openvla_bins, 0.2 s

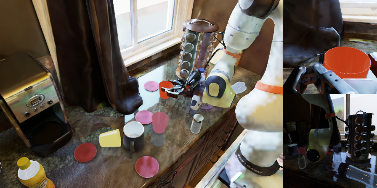R 132 -46 1062, -83 -22 52, 54 -54 64, 76. Camera 749, 0 -75 -66

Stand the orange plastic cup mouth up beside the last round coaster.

128 127 128 128 128 128 104
